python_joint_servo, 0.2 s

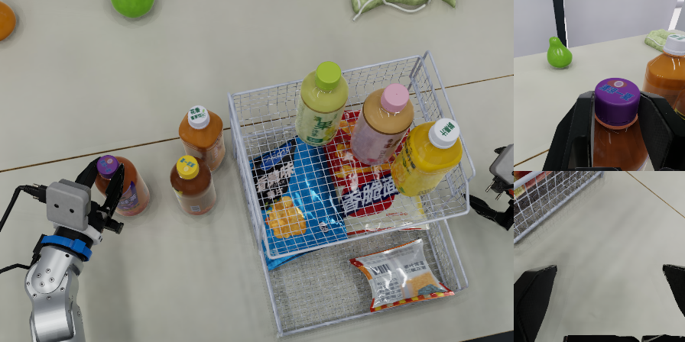R joints -27 -54 -6 43 7 0 63, 316 -343 62, 66 34 -67, 60 -77 21, 82. L joints -34 48 -7 20 -45 8 -32, 415 192 154, 85 -51 -12, -51 -86 2, 28. Camera 90 60 942, 33 -7 -94, -22 -98 0
right.servo_j([-0.479, -0.943, -0.111, 0.753, 0.127, 0.000, 1.097])
right.gripper.move(0.082)
left.servo_j([-0.589, 0.845, -0.116, 0.344, -0.779, 0.135, -0.550])
left.gripper.move(0.028)

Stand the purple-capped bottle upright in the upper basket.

left.servo_j([-0.597, 0.852, -0.117, 0.321, -0.787, 0.158, -0.542])
left.gripper.move(0.000)
